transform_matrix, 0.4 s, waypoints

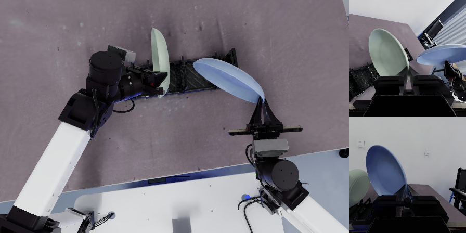R 278 -238 275, 99 -6 10, -7 -100 5, 4. L 375 -5 255, 33 -77 -54, -51 -63 59, 4. Camera 162 -7 929, 15 -2 -99, -12 -99 0
right matrix: -0.101 -0.066 0.993 0.278 0.060 -0.996 -0.060 -0.238 0.993 0.054 0.104 0.275; gripper: 0.004
left matrix: 0.795 -0.509 0.330 0.375 -0.080 -0.628 -0.774 -0.005 0.602 0.589 -0.540 0.255; gripper: 0.004

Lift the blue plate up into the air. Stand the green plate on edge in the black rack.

right matrix: -0.115 -0.071 0.991 0.278 0.045 -0.997 -0.066 -0.240 0.992 0.037 0.118 0.280; gripper: 0.000
left matrix: 0.785 -0.523 0.333 0.380 -0.085 -0.623 -0.778 0.000 0.614 0.582 -0.533 0.225; gripper: 0.000
